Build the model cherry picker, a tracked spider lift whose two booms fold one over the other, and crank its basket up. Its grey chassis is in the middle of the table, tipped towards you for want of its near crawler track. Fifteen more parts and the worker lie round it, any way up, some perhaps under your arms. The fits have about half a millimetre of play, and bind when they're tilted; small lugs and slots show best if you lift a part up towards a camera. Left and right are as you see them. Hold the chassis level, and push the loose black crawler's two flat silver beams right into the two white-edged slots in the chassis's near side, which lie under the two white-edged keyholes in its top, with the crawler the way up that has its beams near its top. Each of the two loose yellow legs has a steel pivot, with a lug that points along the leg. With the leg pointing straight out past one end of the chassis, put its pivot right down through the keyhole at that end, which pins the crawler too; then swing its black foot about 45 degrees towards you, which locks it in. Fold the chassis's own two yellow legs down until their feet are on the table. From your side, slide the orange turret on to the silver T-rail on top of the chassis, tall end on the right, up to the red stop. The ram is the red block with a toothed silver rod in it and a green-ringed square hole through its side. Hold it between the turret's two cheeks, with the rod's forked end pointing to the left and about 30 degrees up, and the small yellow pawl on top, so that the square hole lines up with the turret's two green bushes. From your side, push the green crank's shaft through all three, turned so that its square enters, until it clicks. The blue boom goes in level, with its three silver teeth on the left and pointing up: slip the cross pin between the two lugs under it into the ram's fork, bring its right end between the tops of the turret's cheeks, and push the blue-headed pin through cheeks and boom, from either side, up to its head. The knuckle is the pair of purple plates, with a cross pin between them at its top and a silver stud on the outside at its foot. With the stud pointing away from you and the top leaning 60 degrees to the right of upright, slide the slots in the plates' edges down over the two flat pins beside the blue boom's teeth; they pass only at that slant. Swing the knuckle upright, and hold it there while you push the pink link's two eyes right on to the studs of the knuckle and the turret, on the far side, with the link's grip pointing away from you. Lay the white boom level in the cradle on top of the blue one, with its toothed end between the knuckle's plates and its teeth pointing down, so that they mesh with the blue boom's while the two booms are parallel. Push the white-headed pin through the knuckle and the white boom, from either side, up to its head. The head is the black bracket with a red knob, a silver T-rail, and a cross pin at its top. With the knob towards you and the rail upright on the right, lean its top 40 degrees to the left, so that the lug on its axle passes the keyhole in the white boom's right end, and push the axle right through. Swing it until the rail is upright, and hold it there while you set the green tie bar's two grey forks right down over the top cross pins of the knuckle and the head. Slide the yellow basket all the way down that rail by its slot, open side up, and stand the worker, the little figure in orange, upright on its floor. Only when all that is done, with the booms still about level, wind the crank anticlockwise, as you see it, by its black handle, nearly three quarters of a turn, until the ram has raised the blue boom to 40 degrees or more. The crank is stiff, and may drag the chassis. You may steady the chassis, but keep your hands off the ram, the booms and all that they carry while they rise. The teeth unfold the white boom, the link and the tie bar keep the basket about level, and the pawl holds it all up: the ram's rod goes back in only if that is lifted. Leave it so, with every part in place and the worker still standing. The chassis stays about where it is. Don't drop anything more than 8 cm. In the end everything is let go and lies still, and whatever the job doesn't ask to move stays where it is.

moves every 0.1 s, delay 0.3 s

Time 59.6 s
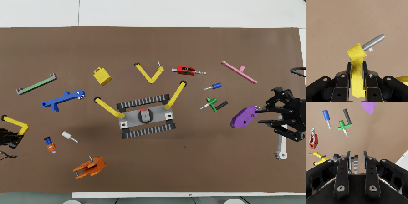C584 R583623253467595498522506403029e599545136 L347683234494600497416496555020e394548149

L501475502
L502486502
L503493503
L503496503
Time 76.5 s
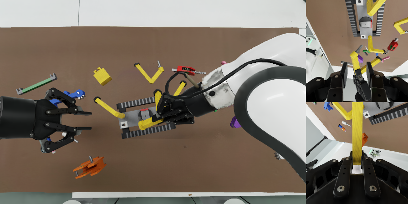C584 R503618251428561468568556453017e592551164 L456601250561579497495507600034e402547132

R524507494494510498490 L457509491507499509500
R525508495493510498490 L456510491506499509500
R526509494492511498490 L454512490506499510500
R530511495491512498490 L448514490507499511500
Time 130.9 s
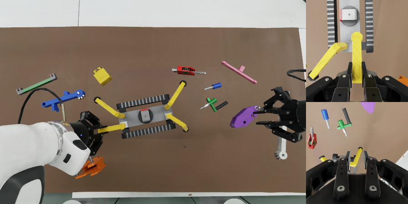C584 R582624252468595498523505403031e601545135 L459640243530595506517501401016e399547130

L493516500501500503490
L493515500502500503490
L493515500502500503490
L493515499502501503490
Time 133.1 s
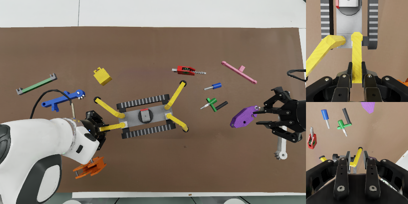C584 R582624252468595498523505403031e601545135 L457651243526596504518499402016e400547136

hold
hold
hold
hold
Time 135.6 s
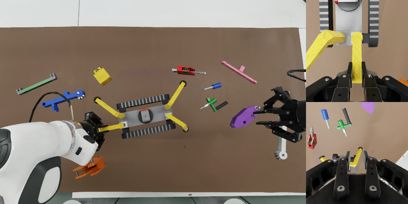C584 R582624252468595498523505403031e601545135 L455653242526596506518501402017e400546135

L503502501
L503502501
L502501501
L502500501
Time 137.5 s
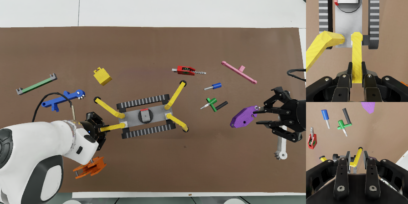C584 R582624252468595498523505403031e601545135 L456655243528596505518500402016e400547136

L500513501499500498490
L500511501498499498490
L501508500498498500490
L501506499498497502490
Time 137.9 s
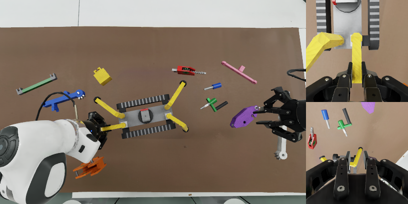C584 R582624252468595498523505403031e601545135 L457658243529596504516499401016e401547139

L500505498500497503490
L499505498502497504490
L499507497503497503490
L498510497503498502490
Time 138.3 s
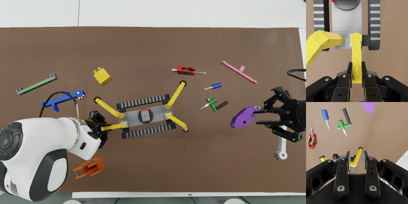C584 R582624252468595498523505403031e601545135 L457660243529596503517497402016e401547141

L498510497503498501490
L497511497
L497512498501499500490
L497510498
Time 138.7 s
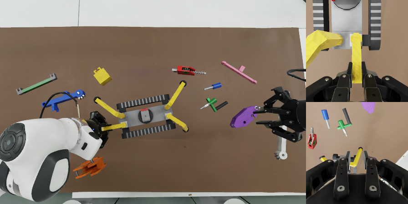C584 R582624252468595498523505403031e601545135 L457661243528596504517499402016e401547141

L497509498
L497509498
L497509498
L497509498
L497509498
L497509498
L498509498
L498508498
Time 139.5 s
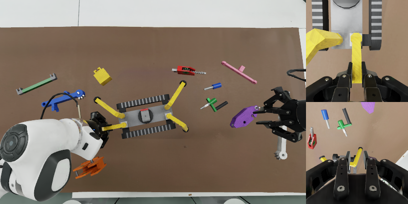C584 R582624252468595498523505403031e601545135 L457662243528596504517499402017e401547141

L499507496501493499490
L501505494501487497490
L502505491501481498490
L503505488501477499490
L504505487501475500490
L505505487502475500490
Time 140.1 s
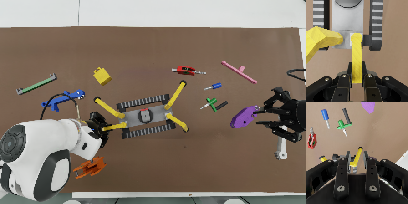C584 R582624252468595498523505403031e601545135 L457662243530595505524498403017e401547140

L505505487502475500490
L506505488501475500490
L506505488501475501490
L507505489501475501490
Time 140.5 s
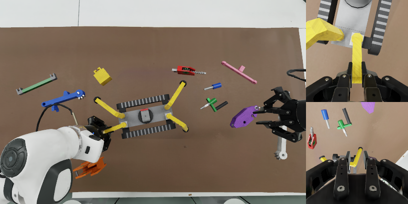C584 R582624252468595498523505403031e601545135 L458662240528595512544498410017e401547136

L507505489501476501490
L507505490501476502490
L508505490501477502490
L508505491501477502490
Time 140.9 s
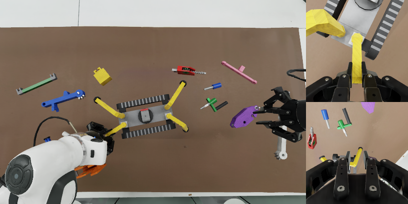C584 R582624252468595498523505403031e601545135 L459662238526595517564497423017e402547131

L508505492502477502490
L508505493502477502490
L506505495502483502490
L503505497502490502490
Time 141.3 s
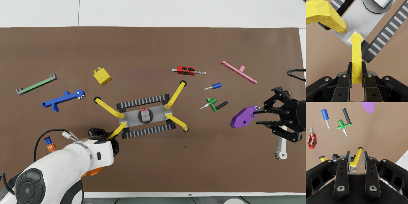C584 R582624252468595498523505403031e601545135 L462662235521595522579496439017e404547128

L501505498502495502490
L500505499502497502490
L500505499503497502490
L500505499503498502490
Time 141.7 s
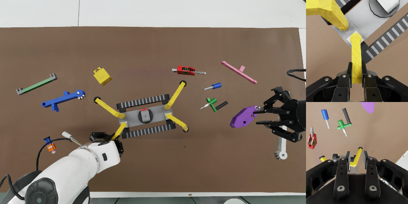C584 R582624252468595498523505403031e601545135 L463662234518596524586497449017e405547126

L499505499503498502490
L499505499503498502490
R495502500505497494500 L500502499501499501490
R490503500510495488500 L500500499500500500490
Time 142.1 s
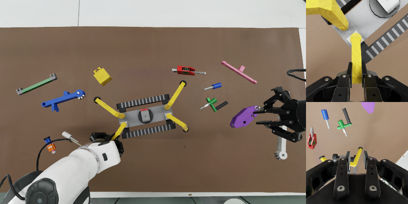C584 R582624252468595498523505403031e601545135 L463662234518596524586497450017e405547126

R481506499514492482500 L500500499500500500514
R473508494516491479500 L500500499500500500514
R466509488516490480510 L499493497500500500514
R463510485515490481510 L497485496500500500507
R468509485513491484509 L495480496
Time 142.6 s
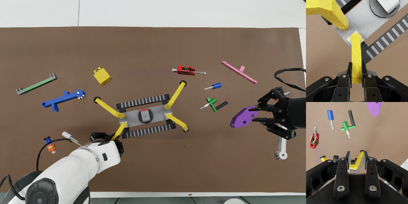C584 R577625255479598504531511406031e599545134 L463662234518596524586497450024e405547126

R468510487512492486500 L491471494
R468511490511493487500 L489464491
R466512491511492487500 L487459489
R475509493509494490500 L487465489
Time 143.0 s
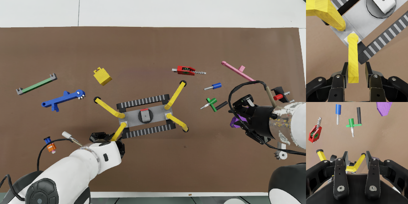C584 R563628253493599513544515412040e597545129 L464660234518596523586495449031e405548124

R474510494509494490500 L487469492500494499500
R472511497509494490500 L488474494498489499500
R465513498510493489500 L488475497495485498500
R470513499508495491500 L489479499496486499500
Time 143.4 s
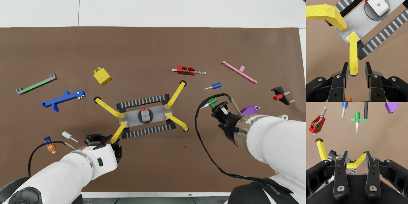C584 R551631251500598520553516417040e594546128 L463651232519596523586495450031e403548119

R468515501508494491500 L489480502496485499500
R466516504509493490500 L488482504495483499500
R460516505510492488500 L488481505494481498500
R466513505508494491500 L489484505495484499500
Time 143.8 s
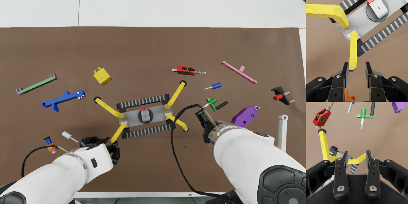C584 R541633249508596527560517422040e592546129 L463647232519596520591491459031e403549116

R463512507509494490500 L489484508495483499509
R463512510511493488500 L489484511493480499509
R466511510510494489500 L490486511493481499509
R465514509511494487500 L491486516492478499500
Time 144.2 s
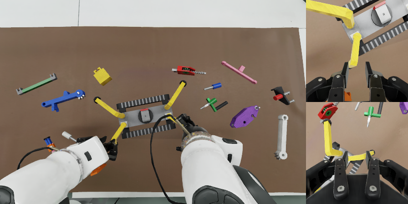C584 R531637249516592535568515428040e590546134 L461643233519597517595486472031e404549117

R467513511513493484500 L492486521491476499500
R469512513516494482500 L493487525489473499500
R469513512516494482500 L493488529488472500500
R473512511517495482500 L493490531488471500500
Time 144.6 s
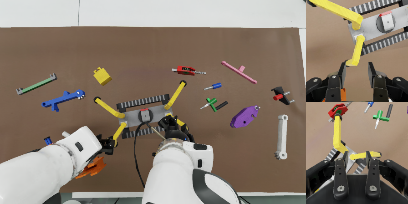C584 R522640250527584547575512435040e587547142 L459638237519597514598482491040e405548119

R476511511517496482500 L492492533488472501500
R480510511517497482500 L491494533488472503500
R482510511518497482500 L491495533488472503500
R486511515516498484500 L492497531488471504500
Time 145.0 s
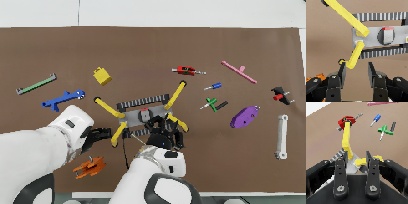C584 R516643253541567562580506441040e583550155 L459635244520598508596479519040e406547128

R490514519514498487500 L492499530488471504500
R499516526509498492500 L492501528489472505500
R506517530506499497500 L492503527489472505500
R511515532504499500500 L493506523489472505500
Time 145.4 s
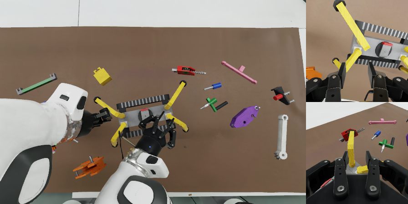C584 R514646256551547572582499442040e577555166 L459635252519598501587483547040e406547140

R513513532503498501500 L493508521489472505500
R505509522502497502500 L494515516490474506500
R500506513502497502500 L495521513491477506500
R495503506502497502500 L496525508494484505500
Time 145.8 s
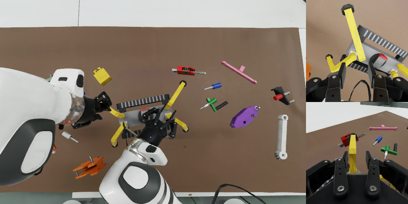C584 R519651265554542573581497441040e575559173 L459637258518598495572490569040e405548151

R492501503502497502500 L496525504497490505500
R492501502502497502500 L496522504499494504500
R492501502502497502500 L495513504501496504500
R493502501501497502500 L494512503502496504500
